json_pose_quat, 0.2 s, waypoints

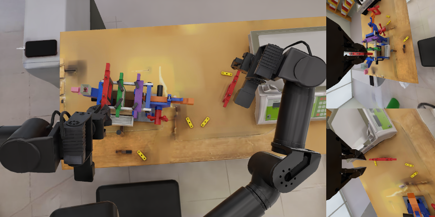R 537 -475 172, 32 0 -95, 43 89 14, 27. L 394 -12 277, 49 -6 -87, 13 99 0, 10. Camera 206 -187 1113, 21 -1 -98, -6 -100 0
{"right": {"position": [0.537, -0.475, 0.172], "rotation": [0.156, 0.232, 0.959, 0.038], "gripper": 0.027}, "left": {"position": [0.394, -0.012, 0.277], "rotation": [0.257, 0.065, 0.964, -0.016], "gripper": 0.010}}

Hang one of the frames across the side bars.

{"right": {"position": [0.541, -0.488, 0.145], "rotation": [0.137, 0.233, 0.963, -0.002], "gripper": 0.028}, "left": {"rotation": [0.257, 0.064, 0.964, -0.018], "gripper": 0.000}}
